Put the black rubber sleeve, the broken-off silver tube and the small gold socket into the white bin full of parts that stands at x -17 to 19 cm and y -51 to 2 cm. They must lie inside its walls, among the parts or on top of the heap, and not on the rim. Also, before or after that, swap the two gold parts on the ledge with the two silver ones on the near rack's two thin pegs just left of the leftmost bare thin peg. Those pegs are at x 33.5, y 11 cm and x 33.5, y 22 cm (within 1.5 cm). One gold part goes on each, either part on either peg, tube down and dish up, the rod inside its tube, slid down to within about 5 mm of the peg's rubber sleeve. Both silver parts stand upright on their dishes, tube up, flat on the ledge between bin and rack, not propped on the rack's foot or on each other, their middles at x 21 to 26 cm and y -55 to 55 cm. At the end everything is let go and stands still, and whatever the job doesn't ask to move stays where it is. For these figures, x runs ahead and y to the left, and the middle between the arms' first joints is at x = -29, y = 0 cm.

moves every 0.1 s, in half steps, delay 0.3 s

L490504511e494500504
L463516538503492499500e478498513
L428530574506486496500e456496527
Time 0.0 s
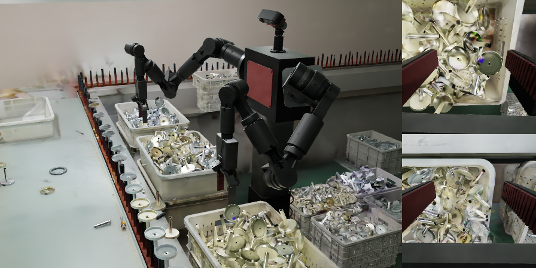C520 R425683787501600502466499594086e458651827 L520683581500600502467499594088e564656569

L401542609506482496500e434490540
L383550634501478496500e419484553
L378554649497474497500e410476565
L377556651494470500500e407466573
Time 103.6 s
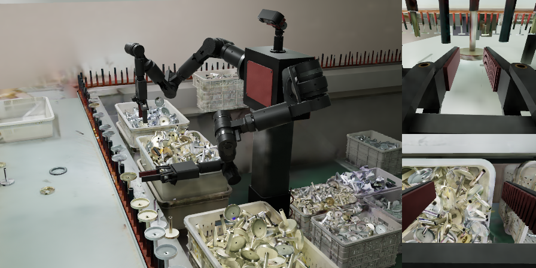C520 R425683787501600501466499594086e458651827 L439693646406500466534501406034e519630629

L501500498504500501500e500502500
L503500499509500503500e502504501
L503502499515500505500e503506499
L501504498518500509500e504508499
L501504498522500510500e504508499
L503504499526500511500e505508498
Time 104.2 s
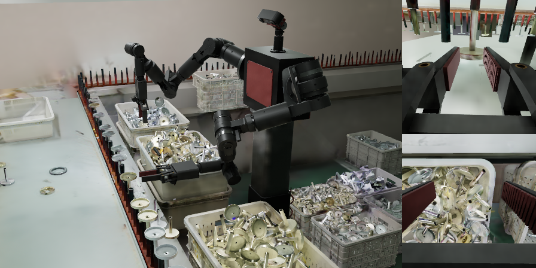C520 R425683787501600501466499594086e458651827 L439693646406500466534505406034e519630629

L503504497527500512500e505510498
L504506495531500514500e504510495
L504506495533500514500e506510496
L506506496535502515500e506512494
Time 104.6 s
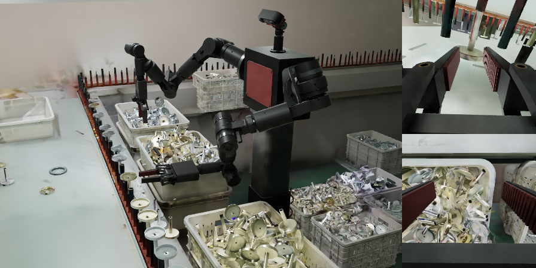C520 R425683787501600501466499594086e458651827 L439693645406498465533525409034e520632628

L506508496539502516500e506512494
L506508496541502517500e506512494
L506508496543502518500e506514494
L506508494543502518500e508514495
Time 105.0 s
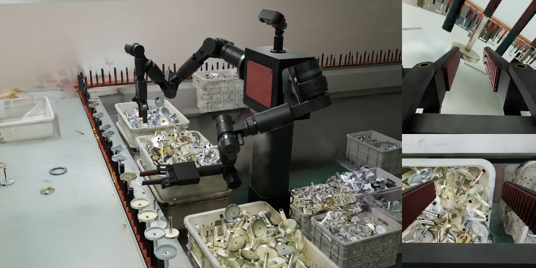C520 R425683787501600501466499594086e458651827 L440694645406497466528552419034e521634627

L506508494544502518500e508514495
L506508494546502519500e508514495
L506508494546502519500e508514495
L508508495544502518500e508514495
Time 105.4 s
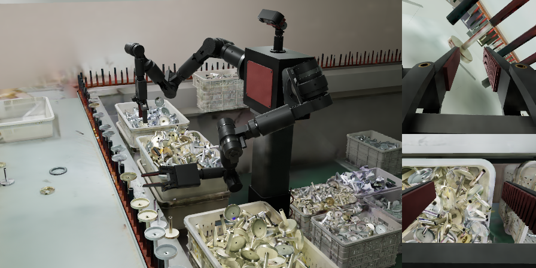C520 R425683787501600501466499594086e458651827 L442696644406495466516582444034e523638626

L508508495544504518500e511516493
L508508495546504519500e511516493
L509508493546504519500e510514495
L509508493544504518500e510514495
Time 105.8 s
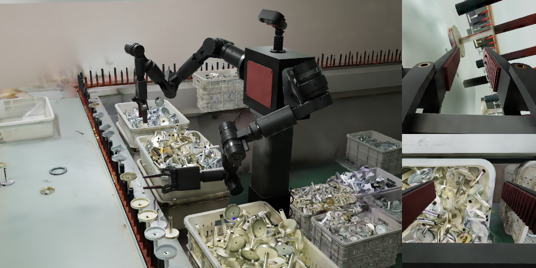C520 R425683787501600501466499594086e458651827 L443698643406493466501597477034e525641625

L506506494542504520500e512516496
L508508495541504517500e511516498
L510508495539504516500e510512497
L508506495539504516500e510512497
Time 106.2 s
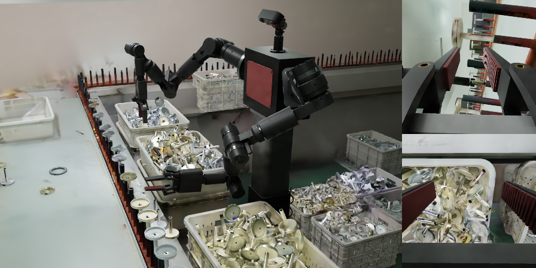C520 R425683787501600501466499594086e458651827 L445699641406491466486598512034e527643624

L508506495537504516500e508512495
L506506494533504514500e508512495
L506506494531504514500e508510496
L508504496529504513500e508508496
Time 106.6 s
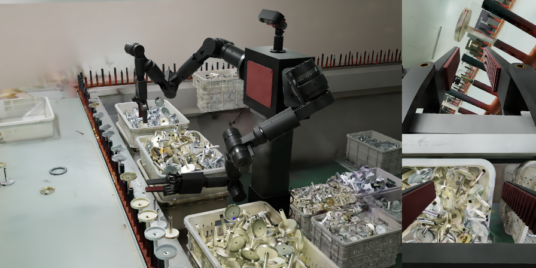C520 R425683787501600501466499594086e458651827 L446700640406489466476590537034e529646623

L507504498526504510500e506508496
L505504498523504508500e506506496
L503504497518502509500e504506499
L503504497512502507500e504506499
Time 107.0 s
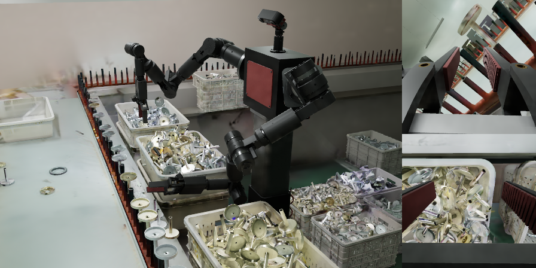C520 R425683787501600501466499594086e458651827 L447701640407488467469576558034e530648623

L503502499509502503500e503502499
L503500499506500502500e501500498
Le500500500
hold
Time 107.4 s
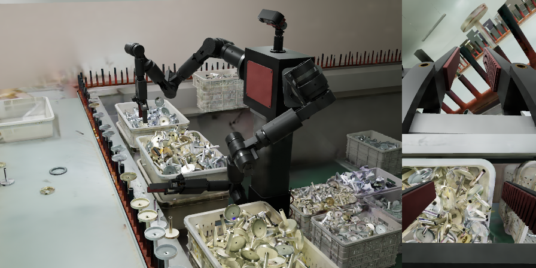C520 R425683787501600501466499594086e458651827 L448701639407487467467566567034e531649622

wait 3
L505506498506500500500e505504498
L519522490520496503500e520520499
L536542477535490509500e539538504
L552560462547484511500e556552505
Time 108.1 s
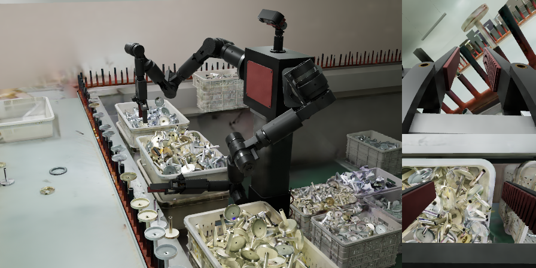C520 R425683787501600501466499594086e458651827 L448702639407487466466564569034e533651622

L570572453553478513500e568556506
L584576439552474515500e578558507
L590576433547474517500e578552507
L588570434539474514500e574542508
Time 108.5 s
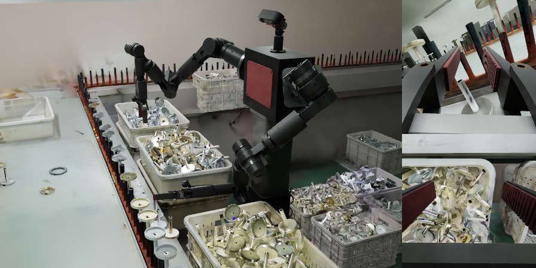C520 R425683787501600501466499594086e458651827 L456711632411491456456539581034e540657622

L577556447528478510500e559532507
L551534465515486505500e538518506
L522514487504494501500e516508504
L505504498
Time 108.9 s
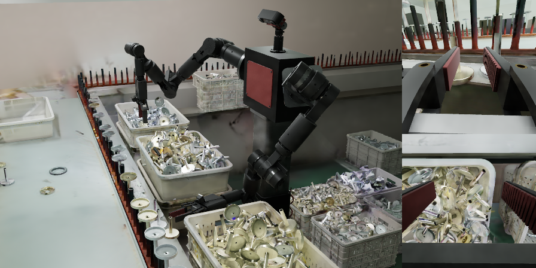C520 R425683787501600501466499594086e458651827 L474725619421498439438505579034e554666623

hold
hold
hold
hold
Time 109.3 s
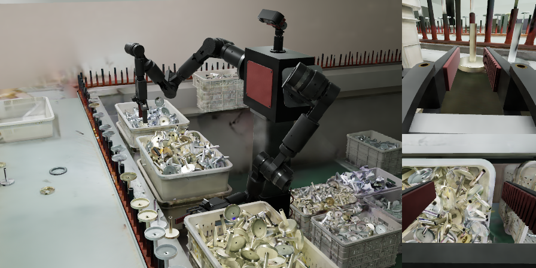C520 R425683787501600501466499594086e458651827 L478728616424499435435500576034e558669624

L490500492
L482498485
L479498482
L477498481
L481498487
L481498487e504502484
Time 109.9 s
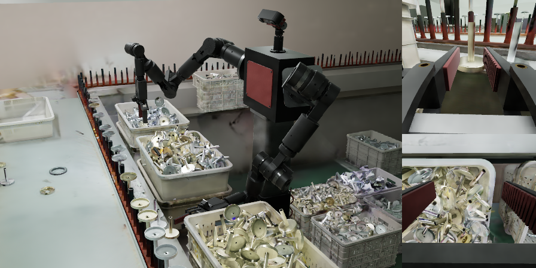C520 R425683787501600501466499594086e458651827 L476728615424500435435500576034e557668623

L478498484e504502482
L477496481
L479498482
L482498485
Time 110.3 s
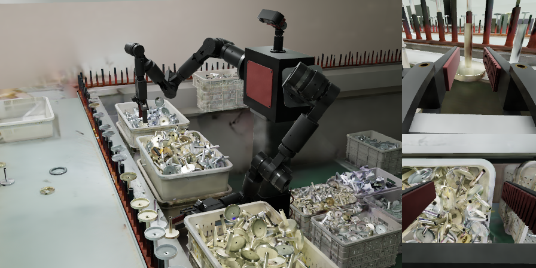C520 R425683787501600501466499594086e458651827 L471727613424500435435499576034e556668621

L490498492500500500495
L497500497500500500495
L500500500500500500495
L500500500500500500492
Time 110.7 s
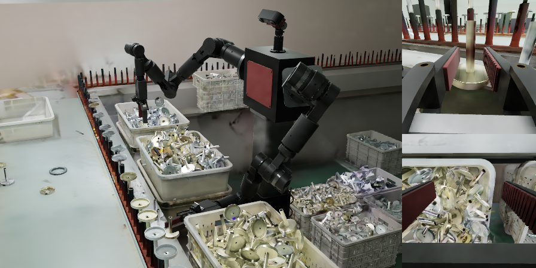C520 R425683787501600501466499594086e458651827 L468728609424500435435499576034e556667619

L500500500500500500492
L500500500500502500492
L500500500500500500492
L500500500500500500492
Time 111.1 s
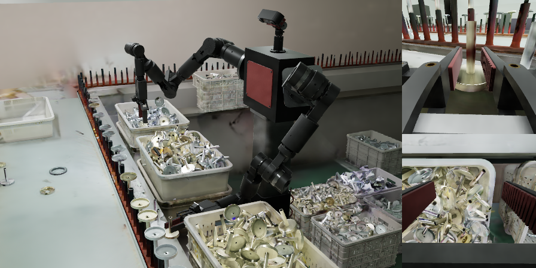C520 R425683787501600501466499594086e458651827 L468728609424500435435499576021e556667619

L499500502500500500492
L500500500500500500495
L500500500500500500495
L500500500500500500495
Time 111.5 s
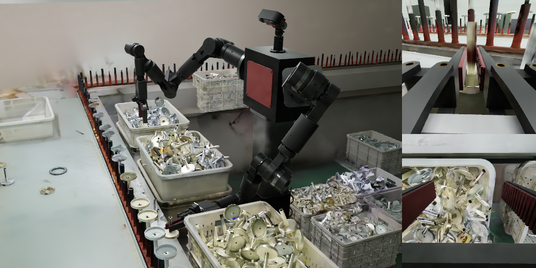C520 R425683787501600501466499594086e458651827 L468728609424500435435499576013e555667619

L499488502500500500506
L500476500
L500476500
L497476501497500497500
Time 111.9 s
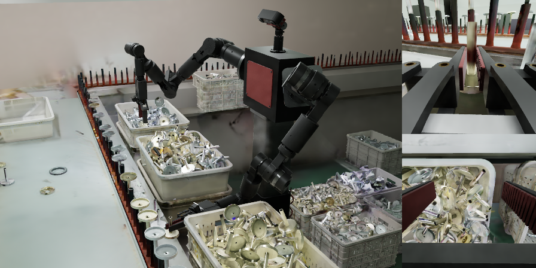C520 R425683787501600501466499594086e458651827 L468727609424500435435500576012e555667618

L495472502493500495500e493494478
L493470502493500495500e495494479
L495474502494500494500
L495472502494500494500
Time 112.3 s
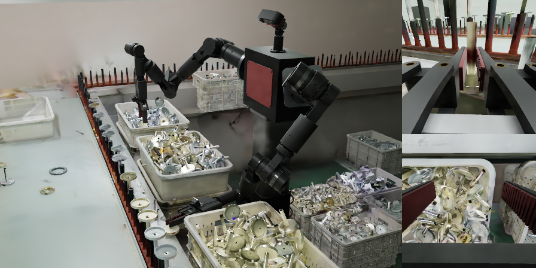C520 R425683787501600501466499594086e458651827 L468721610424500435435503576012e552665614

L493470502493500495500
L493472502493500495500
L495478502495500496500
L494478504488502491500
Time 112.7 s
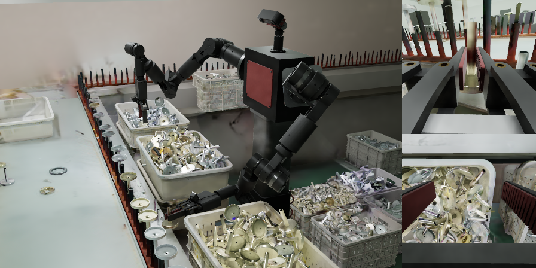C520 R425683787501600501466499594086e458651827 L467717610424500435436510576012e550664611

L492474505481504487500
L490472505481506487500
L493484502489504494500
L495484502489502494500
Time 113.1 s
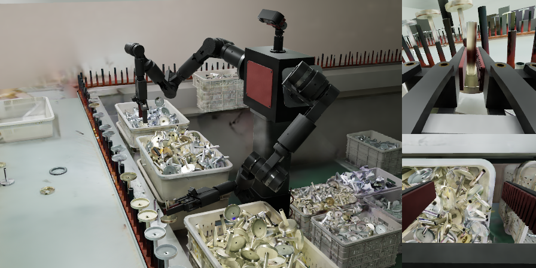C520 R425683787501600501466499594086e458651827 L466711611423500436437520575012e548662609

L494476506481504487500
L490472505481504487500
L493484502489502494500
L495484502490504492500
